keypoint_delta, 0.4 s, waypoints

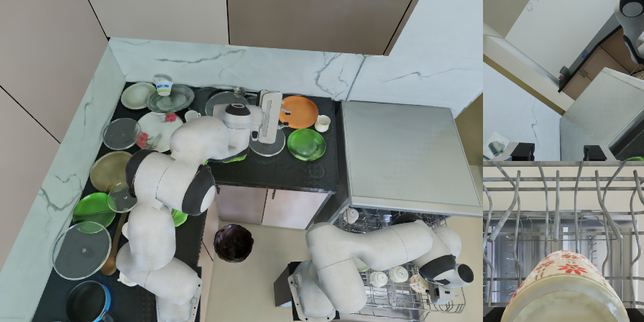R 872 1508 158, 0 100 0, -11 0 -99, 74. L 166 911 680, 98 19 8, -11 81 -58, 33. Camera 1250, -1 88 48, 100 1 0

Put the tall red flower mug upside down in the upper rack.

R500504501495501463503501535 L500500500499504497500497502
